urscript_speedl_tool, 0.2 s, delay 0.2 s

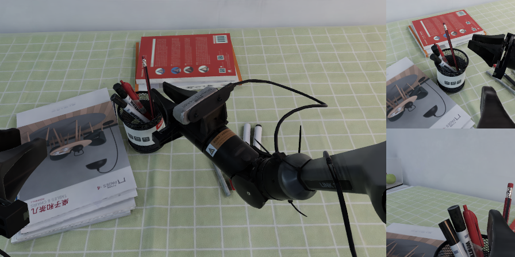R -66 398 396, -67 -8 74, 73 6 68, 18. L -174 251 181, 37 42 83, 91 0 -40, 26. Camera 558, -2 78 62, 100 3 0

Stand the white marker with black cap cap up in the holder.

speedl(in_tool([0.012, -0.001, 0.018, 0.05, -0.12, -0.32]), a=5) # right
rq_move(209) # right
speedl(in_tool([0.000, 0.000, 0.000, 0.00, 0.00, 0.00]), a=5) # left
rq_move(186) # left
